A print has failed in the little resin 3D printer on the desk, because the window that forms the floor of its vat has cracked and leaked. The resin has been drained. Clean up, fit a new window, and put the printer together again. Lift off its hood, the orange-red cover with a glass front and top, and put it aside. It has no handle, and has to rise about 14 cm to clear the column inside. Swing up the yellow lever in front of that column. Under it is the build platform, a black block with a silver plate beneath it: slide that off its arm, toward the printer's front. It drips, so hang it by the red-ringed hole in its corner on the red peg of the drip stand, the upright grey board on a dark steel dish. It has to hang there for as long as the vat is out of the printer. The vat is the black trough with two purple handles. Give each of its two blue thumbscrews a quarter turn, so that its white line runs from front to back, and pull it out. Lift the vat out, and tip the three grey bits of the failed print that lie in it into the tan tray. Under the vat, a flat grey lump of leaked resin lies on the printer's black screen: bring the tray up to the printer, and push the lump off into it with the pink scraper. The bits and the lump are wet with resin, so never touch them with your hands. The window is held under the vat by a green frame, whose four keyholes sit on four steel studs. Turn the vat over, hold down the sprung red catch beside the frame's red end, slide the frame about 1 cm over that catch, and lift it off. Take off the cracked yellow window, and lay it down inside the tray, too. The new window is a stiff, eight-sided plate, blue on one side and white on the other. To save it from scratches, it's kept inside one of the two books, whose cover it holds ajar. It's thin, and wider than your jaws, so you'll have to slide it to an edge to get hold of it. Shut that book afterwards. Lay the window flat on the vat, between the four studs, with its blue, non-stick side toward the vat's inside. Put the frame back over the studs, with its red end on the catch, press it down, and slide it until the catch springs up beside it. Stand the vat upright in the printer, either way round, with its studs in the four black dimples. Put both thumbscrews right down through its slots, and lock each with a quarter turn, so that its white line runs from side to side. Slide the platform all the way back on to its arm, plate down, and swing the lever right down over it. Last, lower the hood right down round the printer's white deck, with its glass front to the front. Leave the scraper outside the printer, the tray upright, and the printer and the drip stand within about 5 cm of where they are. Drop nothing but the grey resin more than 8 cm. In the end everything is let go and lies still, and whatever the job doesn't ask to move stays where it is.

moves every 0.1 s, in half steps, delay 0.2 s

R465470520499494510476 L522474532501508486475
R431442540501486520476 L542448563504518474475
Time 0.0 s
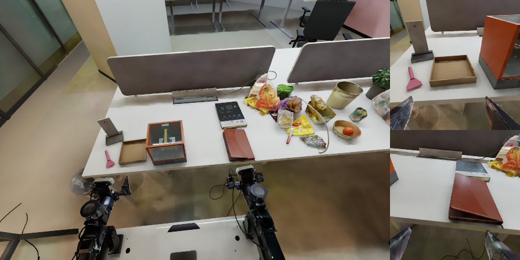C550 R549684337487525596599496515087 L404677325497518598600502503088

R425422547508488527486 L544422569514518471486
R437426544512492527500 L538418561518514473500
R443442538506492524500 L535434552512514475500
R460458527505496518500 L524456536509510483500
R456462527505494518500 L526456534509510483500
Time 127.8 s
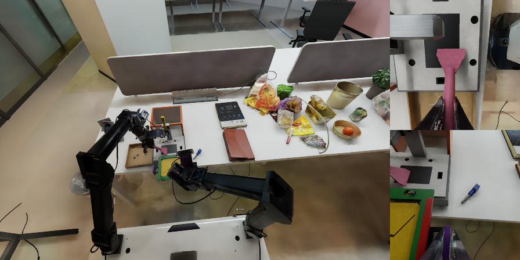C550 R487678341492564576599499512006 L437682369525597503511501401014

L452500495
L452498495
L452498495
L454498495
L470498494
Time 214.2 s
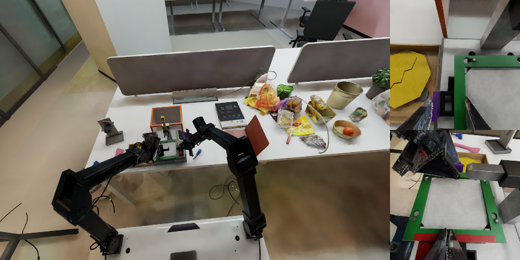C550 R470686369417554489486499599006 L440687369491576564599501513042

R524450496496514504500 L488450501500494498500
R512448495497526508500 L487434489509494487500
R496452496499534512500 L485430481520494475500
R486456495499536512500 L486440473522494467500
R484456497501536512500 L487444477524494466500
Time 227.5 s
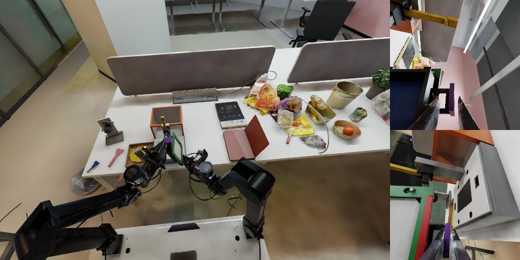C550 R478684354432517572526596502006 L463644352538490592475403499023

L503494510
L502494504
L502496500
hold
hold
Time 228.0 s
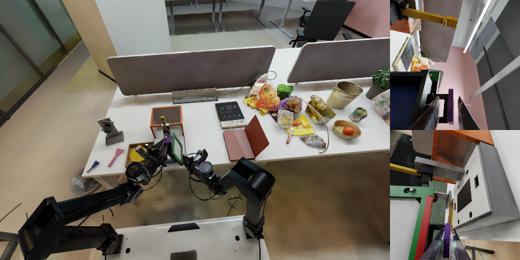C550 R478684354432517572526596502006 L464644354538489592475403499023

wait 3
L500498500500502500477
L500498500500500500477
L500498500500500500490
L498498500500500500490
L498502500500500500495
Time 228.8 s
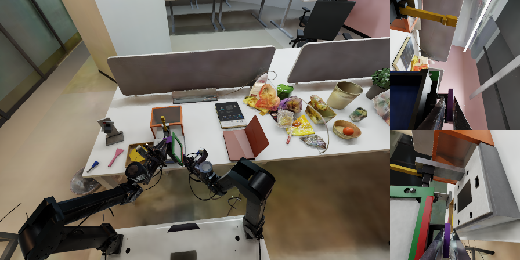C550 R478684354433517572526596502006 L464643354538489592475403499006

L500502500500500500495
L500502500500500500495
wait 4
R500500498500500500519
R500500498500500500519
R502502498498500500513
L504496498
L504496498
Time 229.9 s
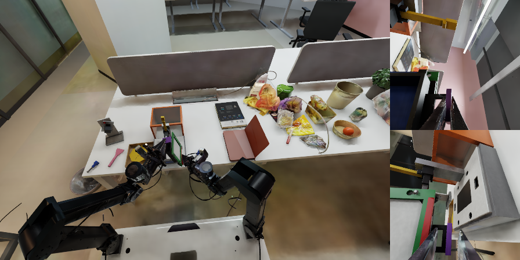C550 R478684355433517572526596502023 L463644354537489592475403499006

L504496498
R520496477 L504496498
R541492457 L504496498
R534496466
R547504485501502486500 L494494502
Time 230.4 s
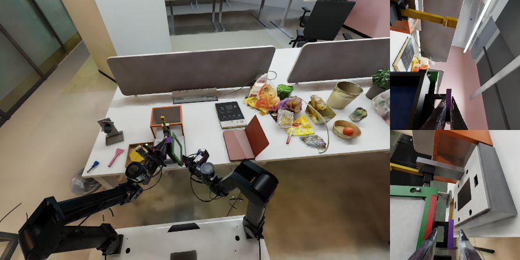C550 R481682350431516571525597502023 L464644354539490591475403500006

R567506492502500472500 L494494502
R568516498500502470500 L494494502
R568528500499500462500 L500502498499498514495
R576530503499498456500 L509510493498500528495
R562528504500500464500 L510512495498500526495
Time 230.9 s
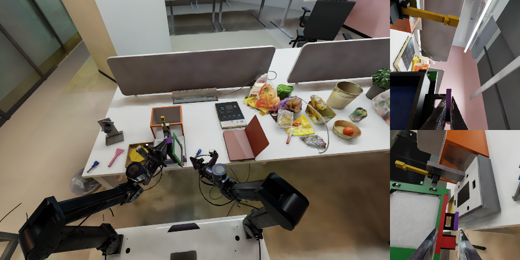C550 R493678347432522570536593507023 L464644354539491592477403500006

R562532502499498462500 L512516495498500530495
R574526505499498458500 L511516493498498534495
R562522504498498466500 L509512493498498528495
R560526500498498464500 L508516495498498530495
R572524501499496460500 L511518493498498536495
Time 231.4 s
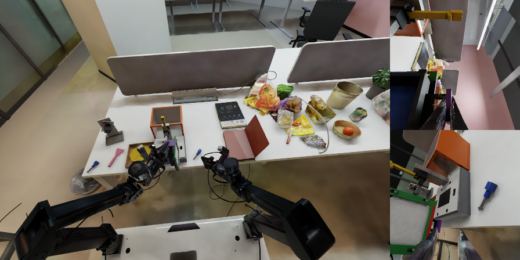C550 R508679349437535569558581512023 L467648352540502592500400502006

R562520504498498466500 L508514495498500530495
R562524500498496466500 L506514494498498530495
R572522501501496462500 L508516495498498534495
R566518500500496468500 L506514494500498530495
R564518498500492470500 L504516494498498530495
